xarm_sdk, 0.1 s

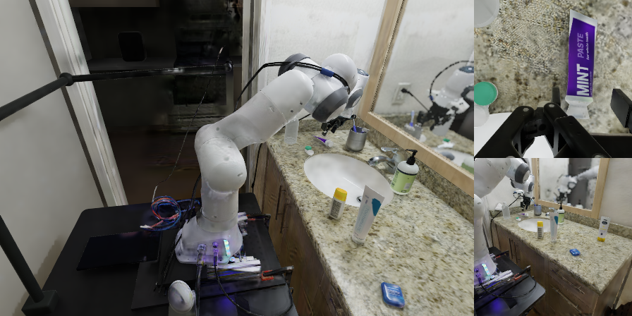R 608 483 77, -6 33 -94, 96 29 4, 57. Camera -47 -583 625, 14 84 -52, 99 -17 0
arm.set_servo_cartesian([607.9, 482.8, 76.9, 177.6, -19.7, 107.5])
arm.set_gripper_position(546)

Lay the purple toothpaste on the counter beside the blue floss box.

arm.set_servo_cartesian([608.3, 498.3, 33.9, 179.9, -17.1, 103.5])
arm.set_gripper_position(540)
